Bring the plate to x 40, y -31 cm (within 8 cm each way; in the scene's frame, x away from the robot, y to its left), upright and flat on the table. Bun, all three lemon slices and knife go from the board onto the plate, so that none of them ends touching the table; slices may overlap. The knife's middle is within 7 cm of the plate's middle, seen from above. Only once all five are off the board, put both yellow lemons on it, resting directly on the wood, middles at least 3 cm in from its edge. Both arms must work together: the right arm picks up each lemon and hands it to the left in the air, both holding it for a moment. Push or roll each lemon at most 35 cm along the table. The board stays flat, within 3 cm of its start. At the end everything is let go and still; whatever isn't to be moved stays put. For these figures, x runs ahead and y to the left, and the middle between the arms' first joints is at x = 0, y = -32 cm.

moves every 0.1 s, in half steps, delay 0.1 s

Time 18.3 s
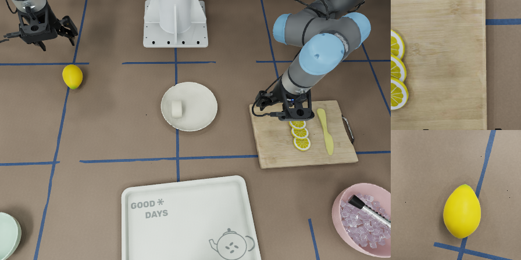C565 R393668400497600506404499471087 L575676352500599514400500496076

L656492489508500500500
L624494491506498502500
L582496494
L552498497
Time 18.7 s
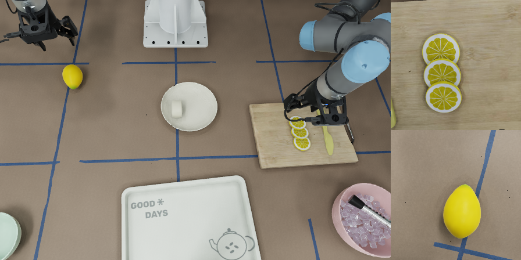C565 R393668400497600506404499471087 L593676350499599517400500496079

L530498497
L517500498
L511500499
L506500500
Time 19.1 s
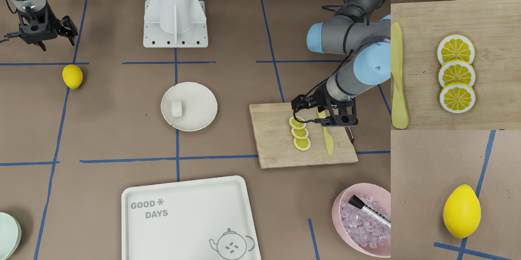C565 R393668400497600506404499471087 L596675350499598517400500495079

L504500499
L504498499
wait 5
L500514500496498499500
L501528498490498497500
L500558494478494496500
